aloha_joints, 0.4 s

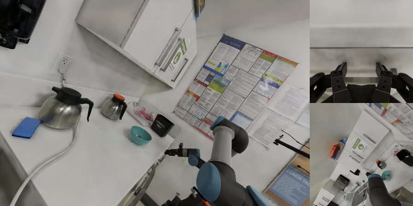R joints -238 -28 92 -160 -38 -82, 629 -386 -82, 70 37 -62, 46 -89 -1, 56. Camera 55 654 433, 71 -69 -15, -53 -66 52
[-4.151, -0.480, 1.601, -2.792, -0.670, -1.434, 0.65]

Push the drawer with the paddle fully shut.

[-4.139, -0.475, 1.590, -2.802, -0.671, -1.419, 0.66]
